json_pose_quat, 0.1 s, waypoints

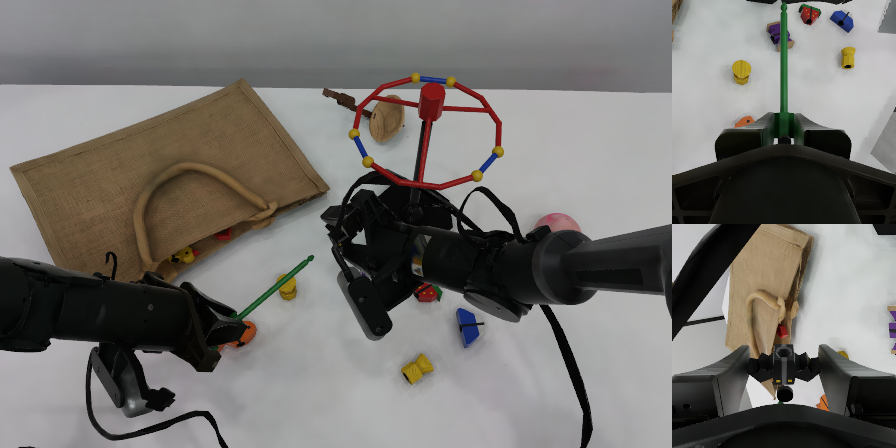R 355 16 129, 52 68 -52, -33 -39 -86, 55. L 241 142 116, 24 -59 -77, -73 -63 25, 18. Camera 4 1 698, 54 4 -84, 3 -100 -2
{"right": {"position": [0.355, 0.016, 0.129], "rotation": [0.469, -0.821, 0.288, -0.151], "gripper": 0.055}, "left": {"position": [0.241, 0.142, 0.116], "rotation": [0.240, 0.872, -0.356, 0.236], "gripper": 0.018}}

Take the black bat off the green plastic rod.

{"right": {"position": [0.358, 0.002, 0.123], "rotation": [0.410, -0.818, 0.370, -0.161], "gripper": 0.014}, "left": {"rotation": [0.240, 0.869, -0.364, 0.235], "gripper": 0.001}}
